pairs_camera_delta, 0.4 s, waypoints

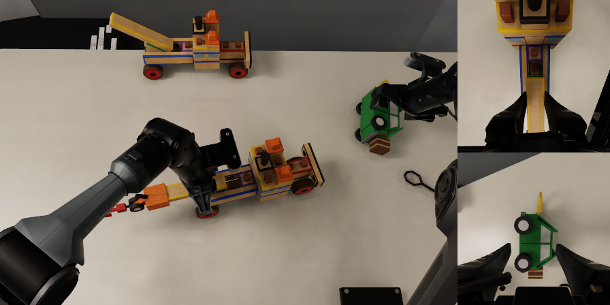R 381 -101 911, -22 14 97, 95 28 17, 84. L -45 63 799, 21 37 91, 25 88 -41, 31. Camera 865, 1 -43 -90

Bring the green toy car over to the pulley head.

R: position x=+0 y=-1 z=+0 rotation rx=-0.3 ry=+0.4 rz=+0.1 grip=+1 | L: position x=+1 y=+0 z=+3 rotation rx=-0.4 ry=-0.3 rz=-0.3 grip=-13
